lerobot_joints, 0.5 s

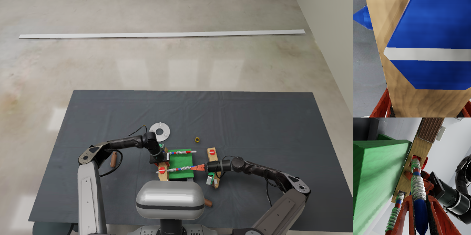R joints 9 126 -66 62 -27 149, 348 -99 154, -3 97 -23, -37 20 91, 13. L joints -28 157 -78 -3 77 -78, 371 63 114, -25 -23 -94, 4 -97 22, 46. Camera 52 -24 1212, 50 1 -87, -1 -100 -2
{"right_j1.pos": 9.1, "right_j2.pos": 125.7, "right_j3.pos": -65.9, "right_j4.pos": 61.9, "right_j5.pos": -26.9, "right_j6.pos": 149.3, "right_grip.pos": 14, "left_j1.pos": -27.9, "left_j2.pos": 157.5, "left_j3.pos": -78.4, "left_j4.pos": -2.5, "left_j5.pos": 76.5, "left_j6.pos": -78.1, "left_grip.pos": 47}

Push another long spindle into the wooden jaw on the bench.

{"right_j1.pos": 8.3, "right_j2.pos": 127.3, "right_j3.pos": -65.4, "right_j4.pos": 60.3, "right_j5.pos": -24.9, "right_j6.pos": 149.8, "right_grip.pos": 0, "left_j1.pos": -27.9, "left_j2.pos": 157.5, "left_j3.pos": -78.4, "left_j4.pos": -2.6, "left_j5.pos": 76.5, "left_j6.pos": -78.1, "left_grip.pos": 2}
